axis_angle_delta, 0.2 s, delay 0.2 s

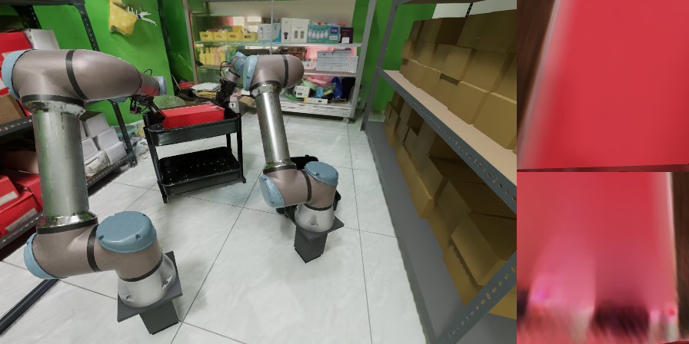R 804 -190 441, 13 49 -86, 97 12 21, 0. L 764 123 442, 24 -44 -86, -97 -13 -20, 0. Camera -499 191 835, 76 -38 -53, -44 -90 0

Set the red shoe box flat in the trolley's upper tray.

right position: 0.0 -1.3 1.5; rotation: 0.74 0.01 0.67 0.3; gripper: 1.8
left position: -0.4 1.5 1.5; rotation: 0.35 -0.42 -0.84 0.2; gripper: 1.8
